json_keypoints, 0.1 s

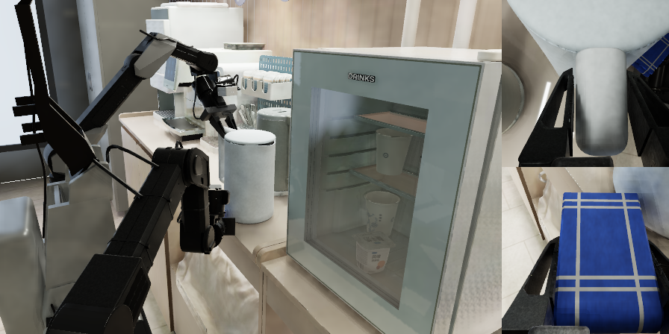R 337 153 9, 43 84 -34, 89 -45 0, 52. L 432 268 212, 17 -70 -69, -97 -24 0, 32. Camera -4 -720 494, 43 84 -33, 89 -45 1
{"right": {"points": [286.4, 52.7, 49.4, 305.4, 169.6, 8.7, 369.5, 137.0, 8.7]}, "left": {"points": [411.1, 351.8, 295.5, 406.3, 261.5, 212.4, 457.3, 274.1, 212.3]}}

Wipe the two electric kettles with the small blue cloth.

{"right": {"points": [268.6, 59.0, 86.9, 307.4, 164.8, 43.1, 334.6, 150.4, 43.1]}, "left": {"points": [408.3, 350.9, 286.3, 415.6, 265.3, 201.9, 435.0, 270.1, 201.1]}}
